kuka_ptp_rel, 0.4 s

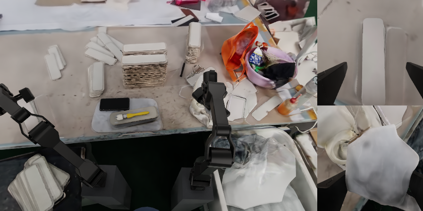R joints -4 87 76 -64 15 45, 315 -291 153, 23 -27 -94, -77 -64 -1, 73. L joints 57 124 117 -56 9 16, 308 657 145, 38 30 -87, 63 -78 0, 86. Camera -180 -38 947, 54 0 -84, 3 -100 2

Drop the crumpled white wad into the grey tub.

R: PTP_REL {A1 -22.15, A2 -10.94, A3 -9.21, A4 -0.21, A5 -2.27, A6 -7.64}
R: GRIP(69.5)
L: GRIP(85.9)
